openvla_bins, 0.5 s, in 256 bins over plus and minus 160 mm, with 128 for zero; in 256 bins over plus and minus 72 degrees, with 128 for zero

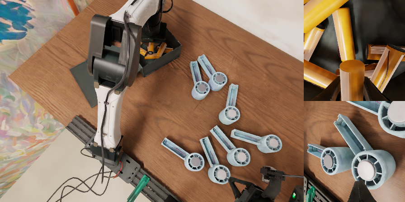R 235 232 554, -37 -29 88, 76 45 47, 0. L -1 -226 750, 0 25 97, 99 10 -3, 21. Camera 704, -1 -33 -94

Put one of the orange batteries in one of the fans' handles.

128 128 128 128 128 128 0 128 128 128 128 128 128 24
